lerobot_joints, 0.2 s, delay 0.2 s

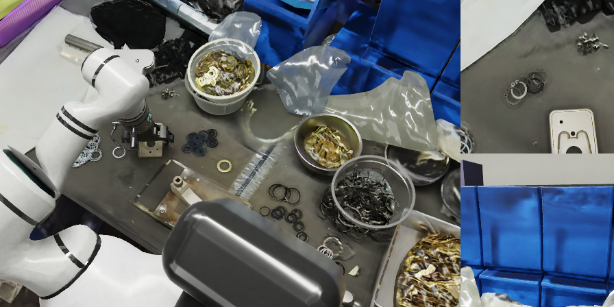R joints -9 122 -56 -105 -103 -59 117, 426 -321 196, 93 25 -25, 27 -96 2, 64. L joints -13 -105 80 106 158 106 -220, 311 363 37, 22 13 -97, 55 -84 1, 63. Camera -49 -70 919, 42 28 -87, 55 -83 0
{"right_j1.pos": -9.3, "right_j2.pos": 122.3, "right_j3.pos": -55.7, "right_j4.pos": -105.0, "right_j5.pos": -103.4, "right_j6.pos": -59.4, "right_j7.pos": 117.3, "right_grip.pos": 100, "left_j1.pos": -13.5, "left_j2.pos": -105.4, "left_j3.pos": 80.4, "left_j4.pos": 105.9, "left_j5.pos": 158.3, "left_j6.pos": 106.0, "left_j7.pos": -220.2, "left_grip.pos": 98}

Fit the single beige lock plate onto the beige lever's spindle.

{"right_j1.pos": -9.3, "right_j2.pos": 122.3, "right_j3.pos": -55.7, "right_j4.pos": -105.0, "right_j5.pos": -103.4, "right_j6.pos": -59.4, "right_j7.pos": 117.3, "right_grip.pos": 100, "left_j1.pos": -13.9, "left_j2.pos": -103.8, "left_j3.pos": 82.7, "left_j4.pos": 102.4, "left_j5.pos": 157.1, "left_j6.pos": 103.3, "left_j7.pos": -222.9, "left_grip.pos": 100}
